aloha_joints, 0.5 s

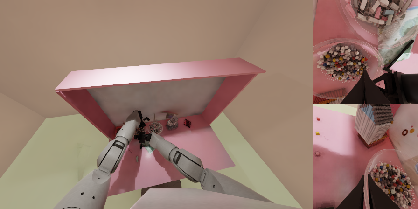R joints -28 9 60 25 15 18 20, 512 273 65, 22 79 -57, 94 -2 33, 7. L joints 31 14 -27 -42 -46 41 76, 596 221 104, -22 -12 -97, -78 -58 24, 0. Torso joints -30. Base. Camera 159 59 1003, 66 0 -75, 0 -100 0
[0.535, 0.243, -0.478, -0.736, -0.803, 0.711, 1.326, 0.00, -0.495, 0.159, 1.042, 0.437, 0.265, 0.318, 0.352, 0.08, -0.030, 0.000, 0.000, 0.000]

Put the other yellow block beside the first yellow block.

[0.541, 0.260, -0.539, -0.727, -0.802, 0.463, 1.337, 0.22, -0.495, 0.156, 1.045, 0.446, 0.269, 0.298, 0.357, 0.02, -0.030, 0.000, 0.000, 0.000]
